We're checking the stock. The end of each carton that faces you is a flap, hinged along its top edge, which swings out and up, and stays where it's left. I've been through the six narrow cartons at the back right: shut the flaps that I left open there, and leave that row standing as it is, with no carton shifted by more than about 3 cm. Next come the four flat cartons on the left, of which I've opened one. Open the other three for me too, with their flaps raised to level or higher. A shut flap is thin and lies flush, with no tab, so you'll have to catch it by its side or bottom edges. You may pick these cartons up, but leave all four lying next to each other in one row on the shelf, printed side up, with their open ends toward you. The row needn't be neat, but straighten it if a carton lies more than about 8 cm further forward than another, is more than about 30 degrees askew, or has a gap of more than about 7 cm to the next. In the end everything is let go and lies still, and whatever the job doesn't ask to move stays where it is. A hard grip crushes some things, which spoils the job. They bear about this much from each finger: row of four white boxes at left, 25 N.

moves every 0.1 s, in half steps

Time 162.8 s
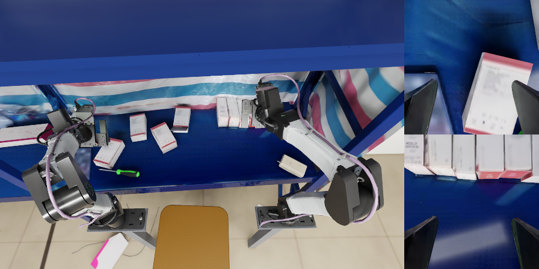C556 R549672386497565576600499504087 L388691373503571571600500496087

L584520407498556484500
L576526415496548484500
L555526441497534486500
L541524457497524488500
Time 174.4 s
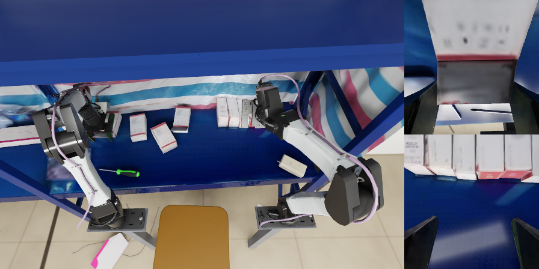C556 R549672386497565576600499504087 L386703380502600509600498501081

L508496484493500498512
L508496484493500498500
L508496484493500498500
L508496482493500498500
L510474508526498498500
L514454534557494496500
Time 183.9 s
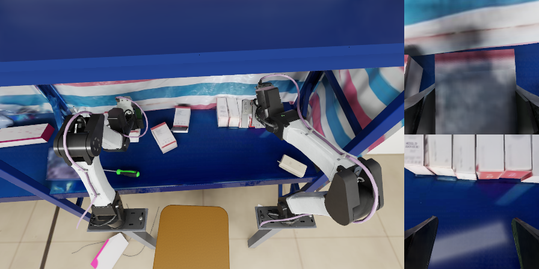C556 R549672386497565576600499504087 L414705414497537593600500503069

L517572484429506497490
L518556479450506496520
L517542477467506498520
L518530481483506498515
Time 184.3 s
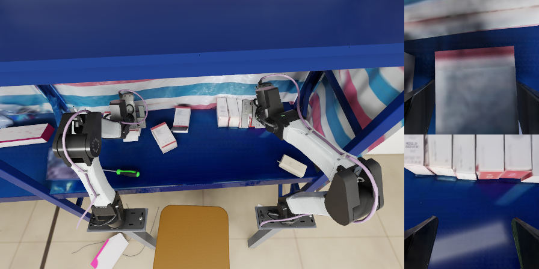C556 R549672386497565576600499504087 L414710414497557582600500504086

L519524485489506497500
L519524485491506496500
L519524487491506496500
L519522487491506498500
L519502470500508498500
L520480456510508498500
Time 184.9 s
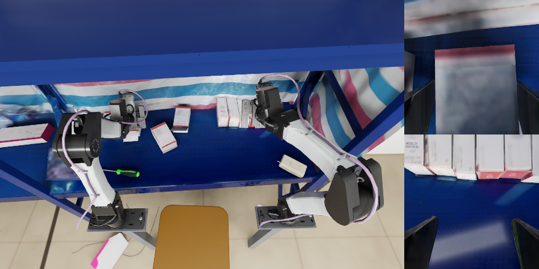C556 R549672386497565576600499504087 L414710412497557582600501504087

L521468433522508497500
L519452434534508498500
L520474423528508497500
L521488417520510497500
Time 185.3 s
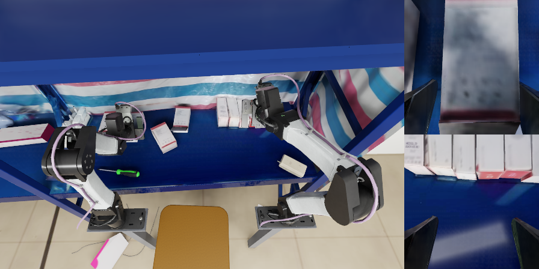C556 R549672386497565576600499504087 L414709396496553585600501504087

L520510415503510497500
L520526415488510495500
L514508464495506497500
L508494498501504498500
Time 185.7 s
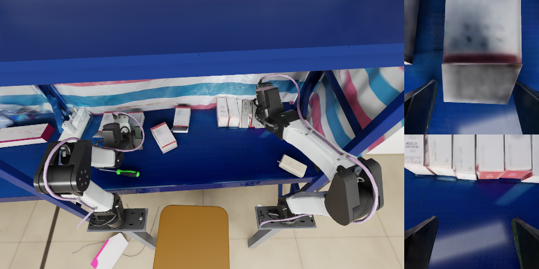C556 R549672386497565576600499504087 L414710386496555584600500504087

L509492510
L509492510504504499500
L509492510504504499500
L511494510504506499500
L511492510504506499500
L511494510504506499500
L511492512504506499500
L511492512504506499500
L511492510504506499500
L511492510504506499500
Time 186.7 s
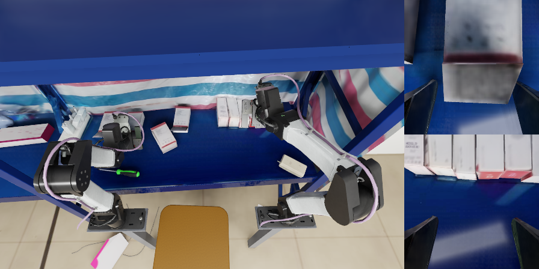C556 R549672386497565576600499504087 L414710386496555583600500505087

L511492512504506499500
L511492512504506499500
L511492510504506499500
L511492510504506499494
L511492510504506499494
L511492510504506499488
L511492510504506499488
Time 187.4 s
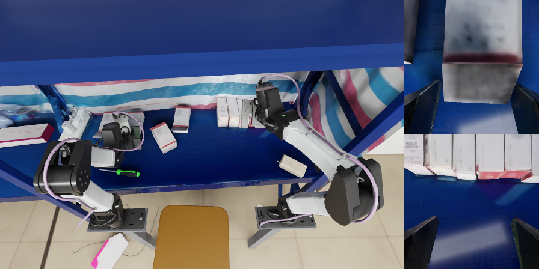C556 R549672386497565576600499504087 L414710386496555583600500504075

L511492510506506499488
L511492510504504499488
L509494510504504499488
L509492510504504499488
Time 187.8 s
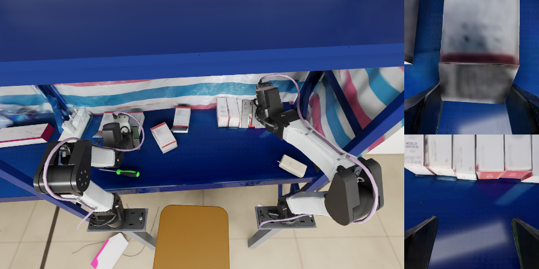C556 R549672386497565576600499504087 L414710386496555583600501504067

L509492510504504499494
L509492510504504499494
L510514481481504497494
L511532452456504497504
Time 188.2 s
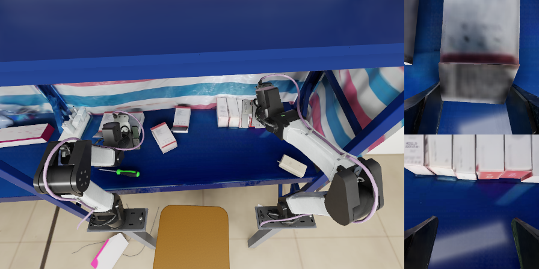C556 R549672386497565576600499504087 L414710386496557582600501504067

L510532442444504497500
L510532434440504498500
L512538423429502497500
L511542413419502497500
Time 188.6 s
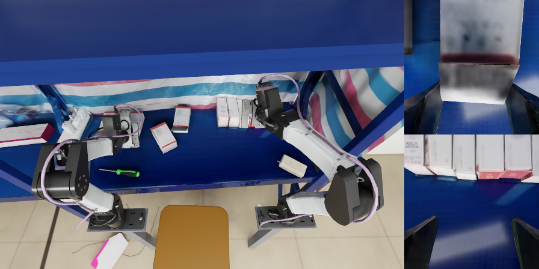C556 R549672386497565576600499504087 L414709383497574568600501503067

L509534413415502498500
L510526417415502498500
L510520417417502498500
L511514419417502498500
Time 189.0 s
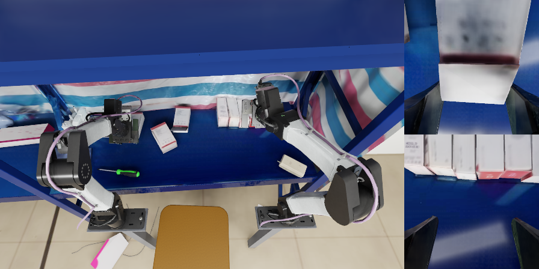C556 R549672386497565576600499504087 L414707380498590543600501503067

L511508421418502500500
L512502425419504499500
L511498427419504499500
L512492431419504499500
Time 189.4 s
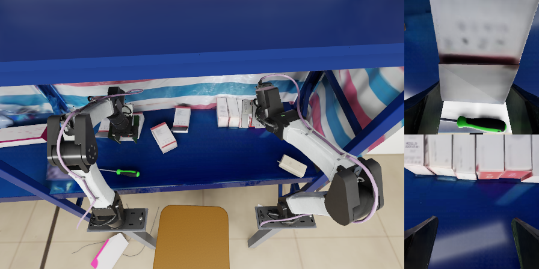C556 R549672386497565576600499504087 L414704379498599515600501503067

L511494446426504500500
L511494462434504500500
L504492476463500501500
L499490486486498501500
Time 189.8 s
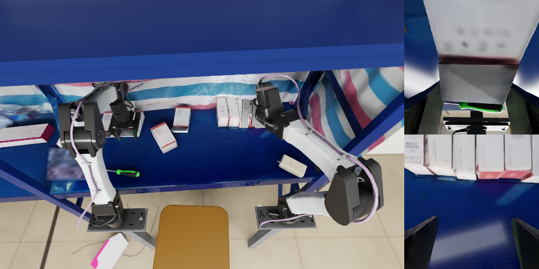C556 R549672386497565576600499504087 L414702381499600497600501502067

L501494477492498502521
L502494475492500500521
L504494476492500500515
L504494476492500500500
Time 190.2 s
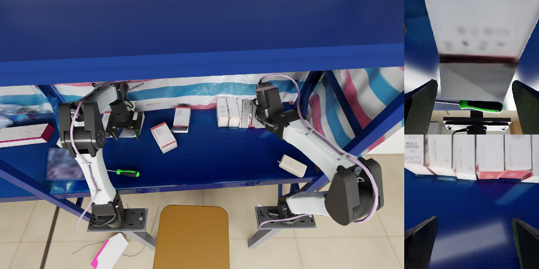C556 R549672386497565576600499504087 L414702381498600497600502502087

L504494476492500500500
L504494476492500500500
L504494476492500500500
L512476499522498497500
L520458524552498493500
L524440529569490497500
L528432536575482502500
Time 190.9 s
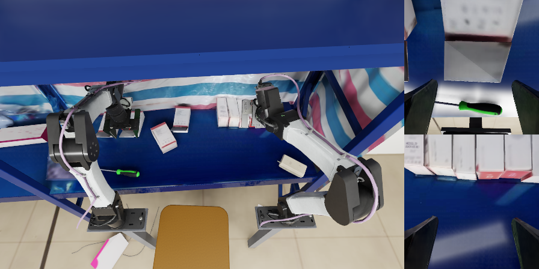C556 R549672386497565576600499504087 L414694381498598519600501505087

L547450534571466503500
L568472526567454504500
L584486516565444505500
L586488514567438506500
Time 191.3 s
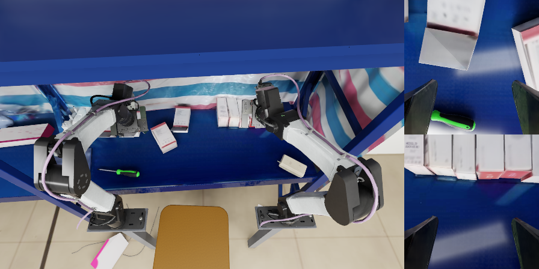C556 R549672386497565576600499504087 L426689380489587547598502520087

L582492508566436510500
L580496505565434515500
L580494499563442520500
L581490492560448524500
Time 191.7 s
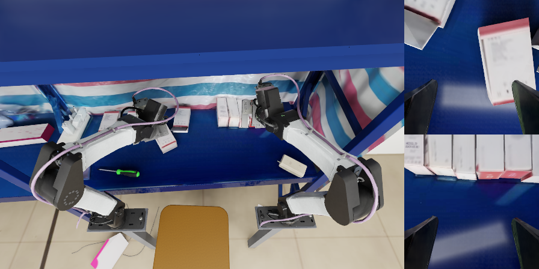C556 R549672386497565576600499504087 L444688378472570566592501538087

L567502489547458523500
L557508490536468520500
L538504495527476516500
L532502496519484512500
